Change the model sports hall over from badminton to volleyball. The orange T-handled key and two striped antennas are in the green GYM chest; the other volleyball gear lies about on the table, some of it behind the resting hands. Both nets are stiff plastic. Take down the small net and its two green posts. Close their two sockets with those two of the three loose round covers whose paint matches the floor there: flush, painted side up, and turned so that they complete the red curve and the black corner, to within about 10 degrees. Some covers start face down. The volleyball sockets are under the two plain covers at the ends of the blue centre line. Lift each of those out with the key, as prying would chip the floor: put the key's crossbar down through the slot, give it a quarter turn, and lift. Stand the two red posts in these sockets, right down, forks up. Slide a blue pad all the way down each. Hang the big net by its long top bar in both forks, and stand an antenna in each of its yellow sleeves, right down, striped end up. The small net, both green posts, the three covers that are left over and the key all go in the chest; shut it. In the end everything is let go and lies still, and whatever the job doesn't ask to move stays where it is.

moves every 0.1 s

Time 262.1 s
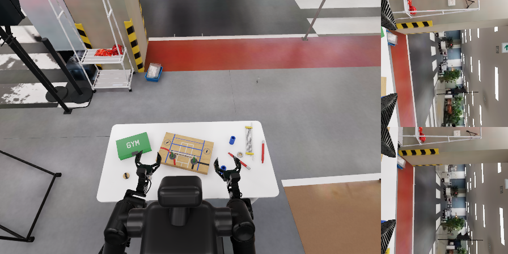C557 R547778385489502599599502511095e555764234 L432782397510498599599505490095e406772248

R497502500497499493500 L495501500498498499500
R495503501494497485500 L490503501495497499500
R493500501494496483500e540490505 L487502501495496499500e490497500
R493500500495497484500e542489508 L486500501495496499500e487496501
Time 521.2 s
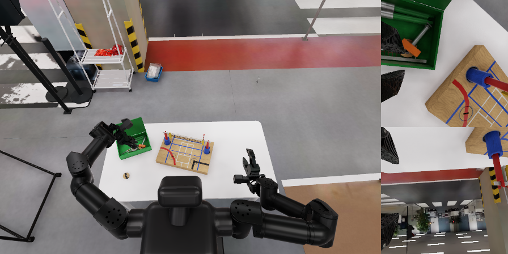C557 R580781388490526596506404526079e616705270 L402807414545589511546487412029e373717328

L479508502498497508500
L470512502497495512500
L470511502497494511500
L477510502498495511500
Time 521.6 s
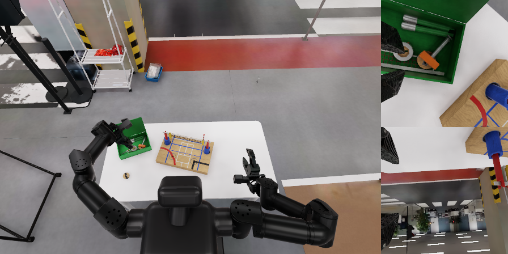C557 R580781388490526596506404526079e616705270 L392811415531595510554492416029e376716330

L478511502498495511500
L483509501498496509500
L485507501499497508500
L491504500499498504500
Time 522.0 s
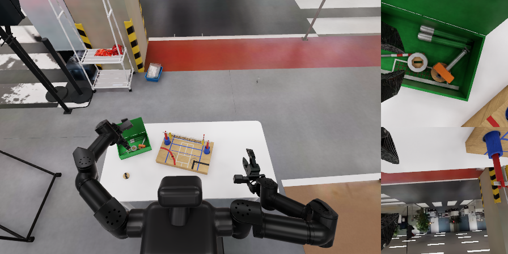C557 R580781388490526596506404526079e616705270 L385815415518598509559497419029e378717333

L494504500499498504500
L493506500499497506500
L495507501499498506500
L495506501499498505500
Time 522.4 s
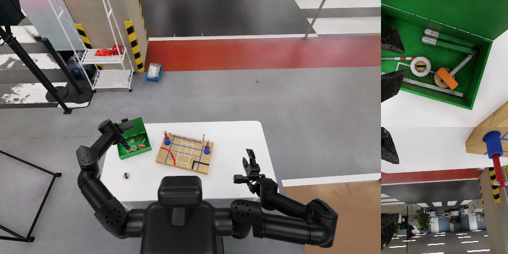C557 R580781388490526596506404526079e616705270 L383817416511599509562500421029e380717334

L493506500499498505500
L493507499499498505500
L494506499500498505500
L497504499500499503500
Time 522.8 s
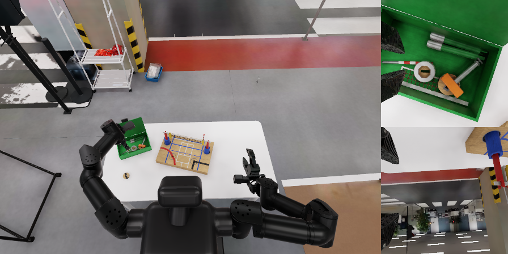C557 R580781388490526596506404526079e616705270 L381819416505600509564504423029e382718336

L500502499
hold
hold
hold
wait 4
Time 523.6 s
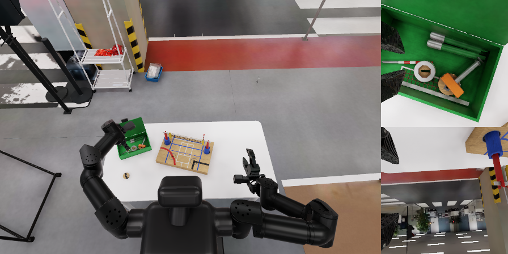C557 R580781388490526596506404526079e616705270 L381819416504600508564504423029e383718336

L500510500500501500490
L500519501500502500490
L500520500499502500488
L500516500500501500492
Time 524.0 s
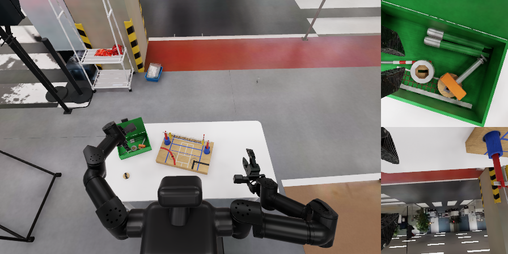C557 R580781388490526596506404526079e616705270 L381825416504600508562504422019e385721337

L500512500500500500495
L500509501
L502505502
L501503501
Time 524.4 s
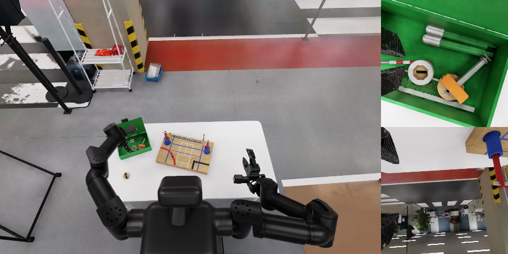C557 R580781388490526596506404526079e616705270 L380828416504600508562503422016e387724338

L501503501
L501504500
L501504499500500500484
L501504499500500500484
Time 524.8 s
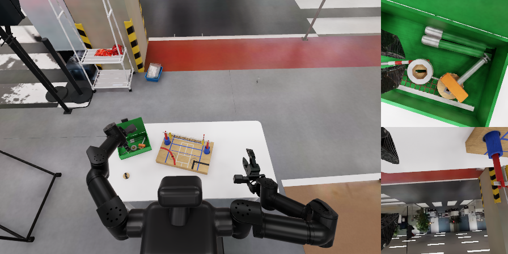C557 R580781388490526596506404526079e616705270 L381828417505600508562503422008e388724338

L501503498500500500490
L500503498500500500495
L500503498500501500495
L500503498
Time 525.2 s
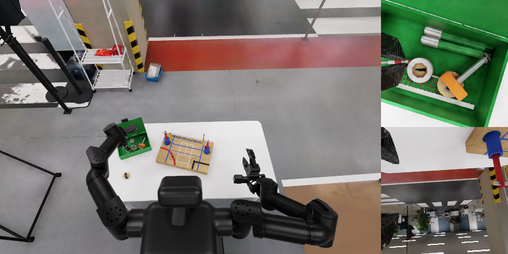C557 R580781388490526596506404526079e616705270 L381828417505599509562504422005e387724338

L500503497
L500504497
L498503500
L495502502
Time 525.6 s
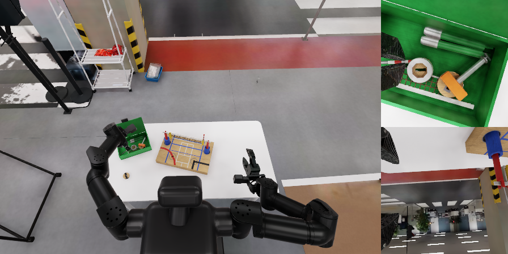C557 R580781388490526596506404526079e616705270 L381828417506599509562503421005e388724338

L494499503
L493495503
L497479502
L501464502
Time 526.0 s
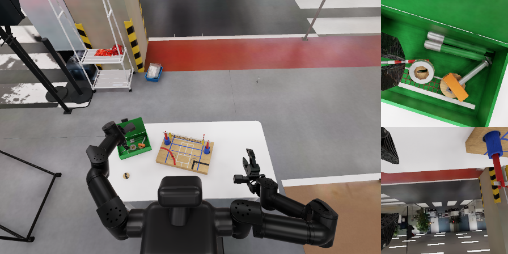C557 R580781388490526596506404526079e616705270 L379824418505600507562503421005e386722338

L515459504506497498496
L528462505511495497496
L542464505514496494496
L549465506517495493496
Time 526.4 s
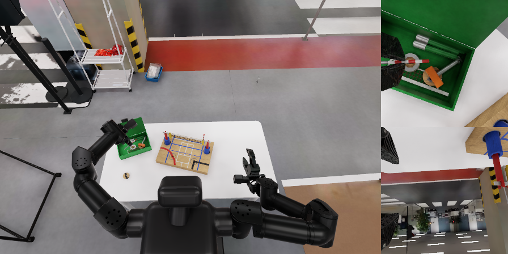C557 R580781388490526596506404526079e616705270 L391809419508597524568512428005e375715330

L548467505517495492496
L548468503516495492496
L543469503516494492496
L542471503516495492496
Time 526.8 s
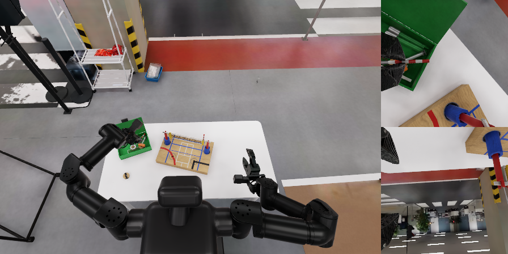C557 R580781388490526596506404526079e616705270 L410797421516586548576520439005e368717321

L539472502517495491496
L539473501516495491496
L536474500515495491496
L537473500516496490496
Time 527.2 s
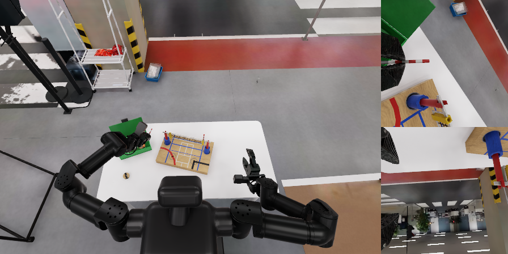C557 R580781388490526596506404526079e616705270 L426785422522570568584522450005e364720315

L534474498516496490496
L533475496515496490496
L532476495514497490496
L531477496515497490496
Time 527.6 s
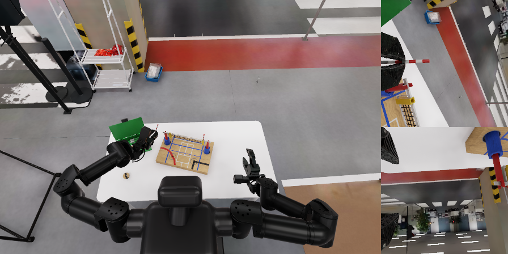C557 R580781388490526596506404526079e616705270 L439773422526547584590519461005e363724310

L529481497515497490496
L529487496514498489496
L528491498514499488496
L525496499512499489496
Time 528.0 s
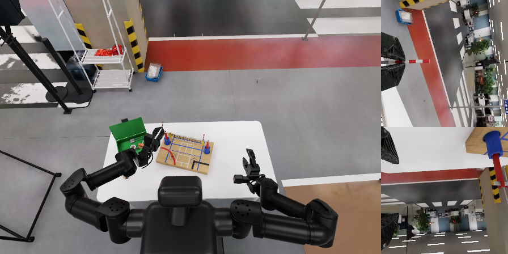C557 R580781388490526596506404526079e616705270 L450765423529522593594512467005e365731310

L514502499506499494496
L511502500506499494496
L510498503510498493496
L512505501508499493496
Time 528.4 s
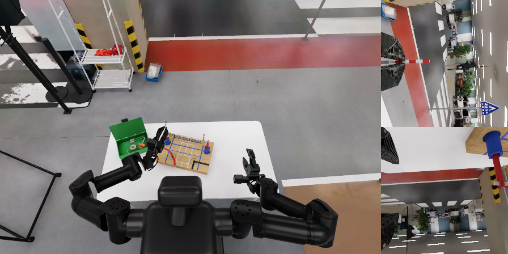C557 R580781388490526596506404526079e616705270 L456764423530507595595507470005e369738311

L507506501504499496496
L504505501503499497496
L504503502505500496496
L505506502505500496496
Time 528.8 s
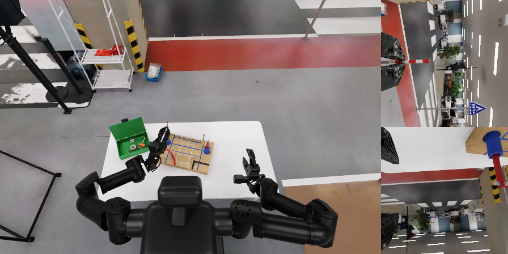C557 R580781388490526596506404526079e616705270 L458765424530498595595503470005e373743312

L505507502505499496496
L506505502505499495496
L503506502503500497496
L500504501
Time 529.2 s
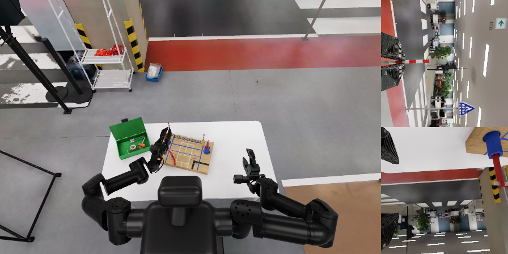C557 R580781388490526596506404526079e616705270 L460767424529491595596500471005e377748312

hold
hold
hold
L500503498
L500506497
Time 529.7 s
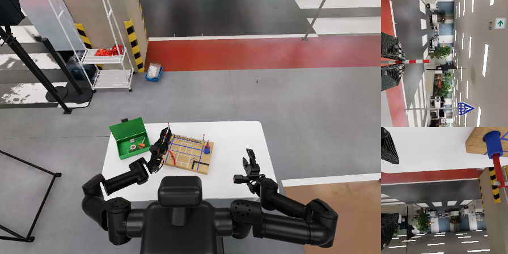C557 R580781388490526596506404526079e616705270 L460767424529491595596500470005e377748312

L500508497
L500506498
L500505500
L499505500
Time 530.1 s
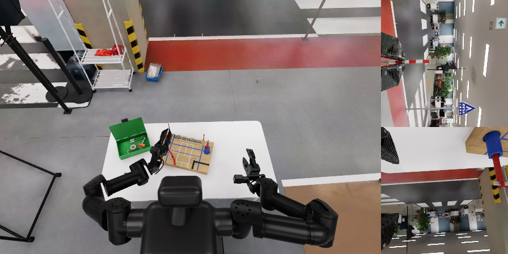C557 R580781388490526596506404526079e616705270 L460770423529491595596500471005e378749312

L499505500
L500506500
L501506500
L501504500
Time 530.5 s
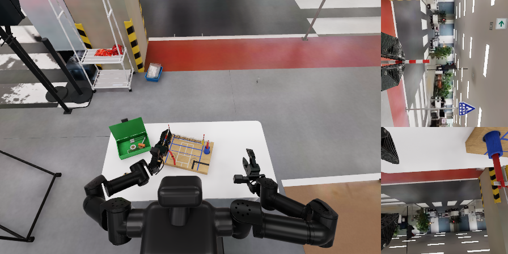C557 R580781388490526596506404526079e616705270 L460772423529491595596500471005e378750312

hold
hold
hold
L500505500
L500509500
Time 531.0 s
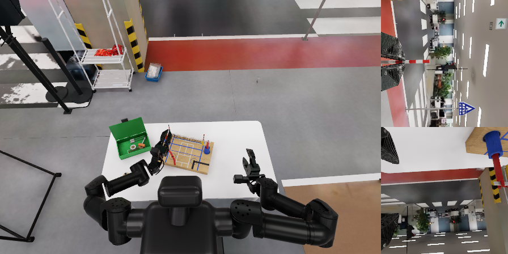C557 R580781388490526596506404526079e616705270 L460773423529491595596500471005e379751312

L500512500
L500511500
L500512500
L500512500
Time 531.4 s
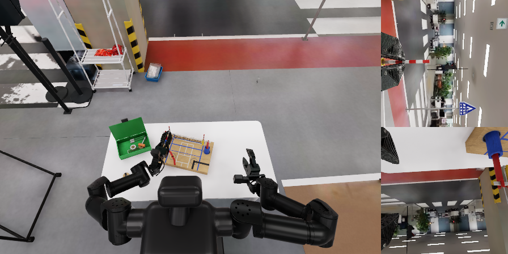C557 R580781388490526596506404526079e616705270 L460777423529491595596500471005e381753312

L499507500500500501518
L499502500500500501518
L499500500500500500515
L499500500500500500506
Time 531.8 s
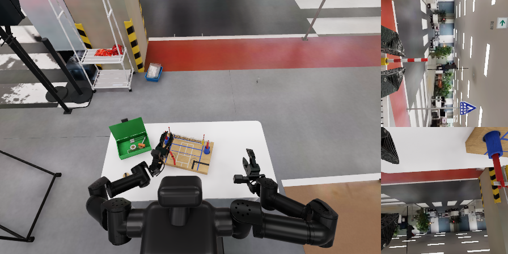C557 R580781388490526596506404526079e616705270 L460778423530491595596501470020e381753312

hold
hold
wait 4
L495502486
L490504472
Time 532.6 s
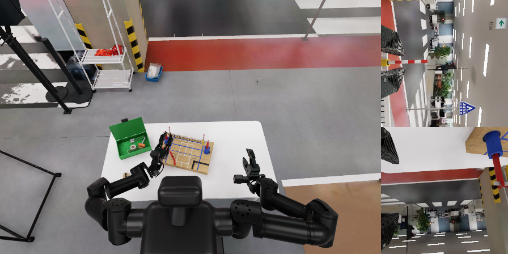C557 R580781388490526596506404526079e616705270 L459778420529491595596501471021e379752310

L492506475
L487508479495500501506
L479510479492499502506
L475512477492499502505
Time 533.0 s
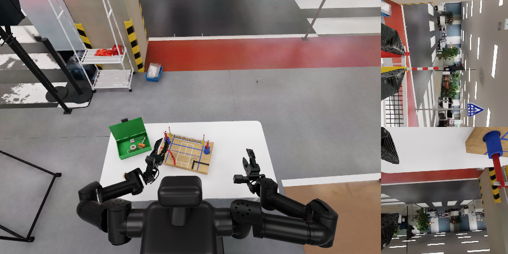C557 R580781388490526596506404526079e616705270 L451782411529499596596501471025e371747304

L476512477491500502509
L474513479490500502508
L473512480490500502506
L482509485493500502500
